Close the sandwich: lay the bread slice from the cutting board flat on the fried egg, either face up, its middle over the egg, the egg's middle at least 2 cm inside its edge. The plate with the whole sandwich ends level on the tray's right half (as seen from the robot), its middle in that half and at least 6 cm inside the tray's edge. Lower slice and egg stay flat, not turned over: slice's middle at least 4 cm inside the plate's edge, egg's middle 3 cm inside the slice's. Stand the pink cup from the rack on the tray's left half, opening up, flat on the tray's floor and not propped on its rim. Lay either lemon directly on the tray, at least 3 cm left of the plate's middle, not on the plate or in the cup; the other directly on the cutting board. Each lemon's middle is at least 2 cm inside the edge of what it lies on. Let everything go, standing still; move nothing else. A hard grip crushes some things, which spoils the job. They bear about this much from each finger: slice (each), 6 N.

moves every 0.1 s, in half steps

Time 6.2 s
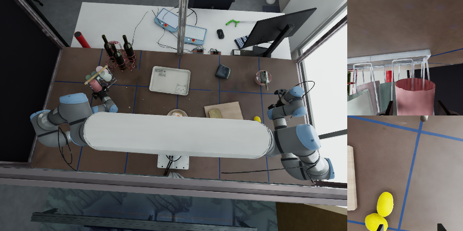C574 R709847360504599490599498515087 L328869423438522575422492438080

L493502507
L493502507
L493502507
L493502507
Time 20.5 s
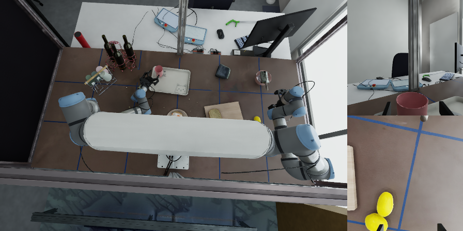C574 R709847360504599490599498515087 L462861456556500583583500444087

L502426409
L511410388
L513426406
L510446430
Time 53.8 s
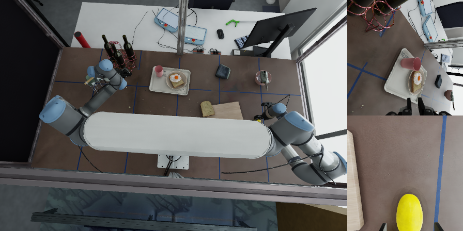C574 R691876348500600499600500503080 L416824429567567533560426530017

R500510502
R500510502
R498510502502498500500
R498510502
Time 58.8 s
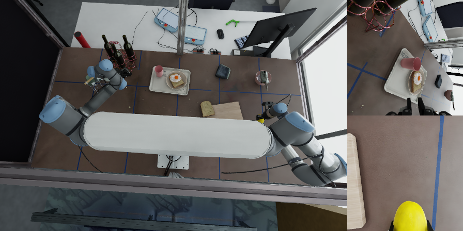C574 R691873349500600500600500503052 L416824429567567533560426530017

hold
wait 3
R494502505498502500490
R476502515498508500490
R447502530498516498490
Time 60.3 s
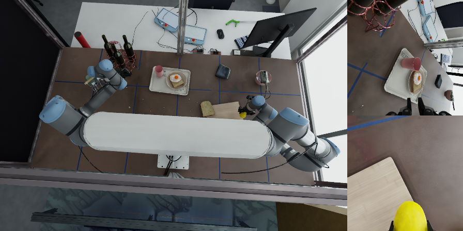C574 R651872361501600499595499468052 L416824429567567533560426530017

R288478510502552502490
R311476501502546502490
R345478496502538502490
R384482493502528502490
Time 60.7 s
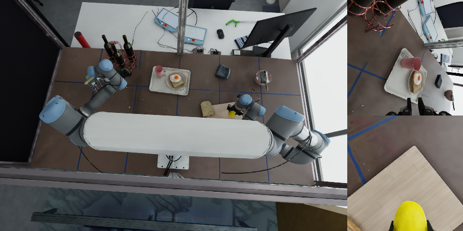C574 R628869362500600500586500450052 L416824429567567533560426530017

R425488494500518502490
R455492497500510500490
R478496499
R488496501
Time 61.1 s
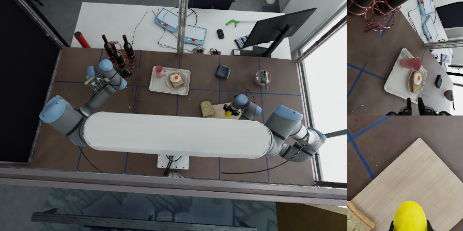C574 R621868361500600500583500445052 L416824429567567533560426530017

R494498501
R496498502
hold
hold
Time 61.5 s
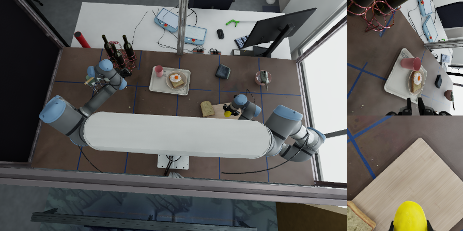C574 R620868361500600500583500445052 L416824429567567533560426530017

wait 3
R500530500
R500586500
R502614500
R502602498
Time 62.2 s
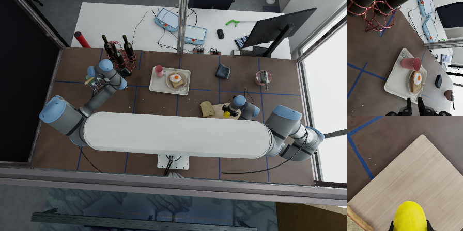C574 R620875362500600500583500445052 L416824429567567533560426530017

R502572498
R502542498
R502522500
R500510500
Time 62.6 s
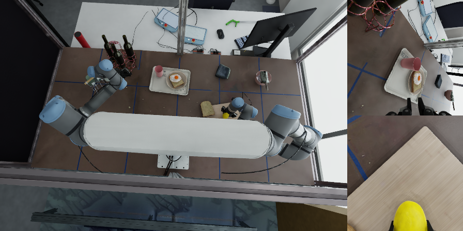C574 R620882362500600500583500445052 L416824429567567533560426530017

R500506500
hold
hold
hold
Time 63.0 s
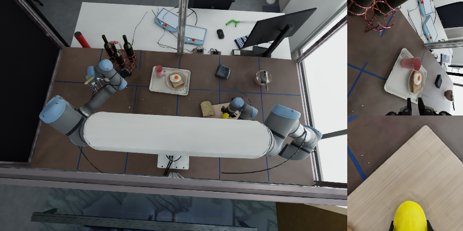C574 R620882362500600500583500445052 L416824429567567533560426530017

hold
hold
R500498500500500500527
R500498500500500500527
R500498500500500500527
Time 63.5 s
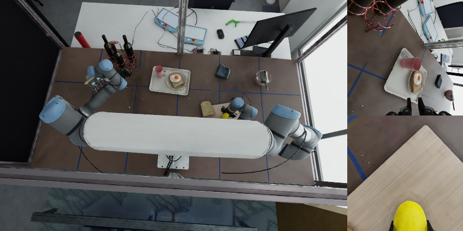C574 R620882362500600500583500445054 L416824429567567533560426530017

R500498500500500500527
R502498500500500500525
R502500500500500500509
hold
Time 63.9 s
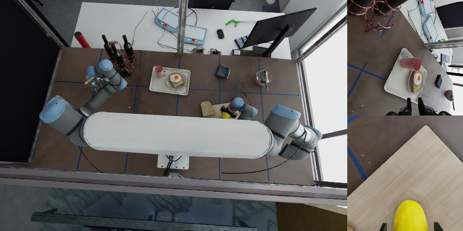C574 R620882362500600500583500445079 L416824429567567533560426530017

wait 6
R500462500
R500422498500502502500
R501408494500504502500
R505408487500506502500
R509418477500510500500
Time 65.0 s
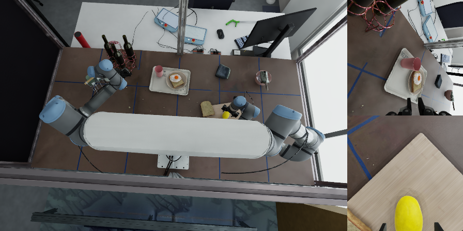C574 R621873361500600500583500444080 L416824429567567533560426530017

R513428468500514500500
R525418441500528500500
R536404413500540500500
R544392392500550500500
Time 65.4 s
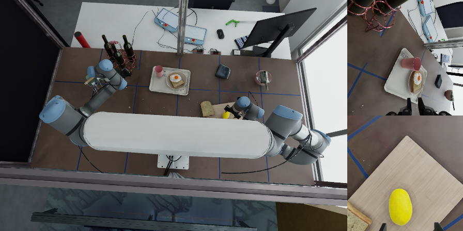C574 R624863355500600500576500435080 L416824429567567533560426530017

R550386378500554500500
R549388380502554500500
R547392384502552500500
R533420416502538500500
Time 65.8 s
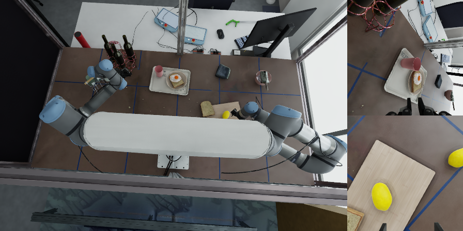C574 R630851340500600500560500420080 L416824429567567533560426530017

R522446445500526500500
R511468471500514500500
R504484485500506500500
R501492494
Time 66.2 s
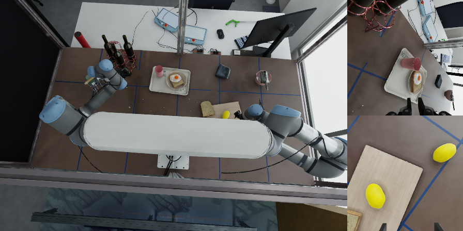C574 R632846335500600500554500416080 L416824429567567533560426530017

R500496496
hold
hold
hold
